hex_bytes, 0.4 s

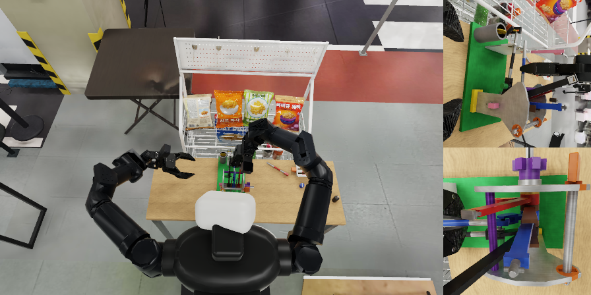R 77 1225 606, -26 97 -1, -97 -26 4, 8. L -122 1209 587, 88 47 5, 5 0 -100, 80. Camera 1347, 1 86 50, 100 -1 0

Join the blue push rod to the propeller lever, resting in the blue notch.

7F17E98197D27F3812FFF800800800800800800251
